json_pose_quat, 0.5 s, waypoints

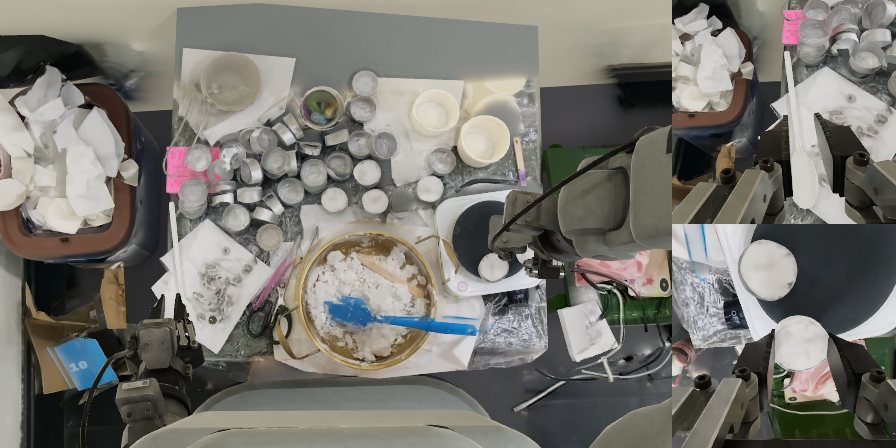R 270 -257 102, 0 0 -100, 100 -9 0, 35. L 207 214 100, 71 8 -70, 11 -99 0, 16. Camera 137 -1 1196, 15 0 -99, -1 -100 0
{"right": {"position": [0.270, -0.257, 0.102], "rotation": [0.001, 0.739, 0.674, -0.001], "gripper": 0.035}, "left": {"position": [0.207, 0.214, 0.100], "rotation": [0.024, -0.920, -0.052, -0.388], "gripper": 0.016}}

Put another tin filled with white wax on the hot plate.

{"right": {"position": [0.270, -0.254, 0.087], "rotation": [-0.001, 0.739, 0.673, 0.001], "gripper": 0.000}}
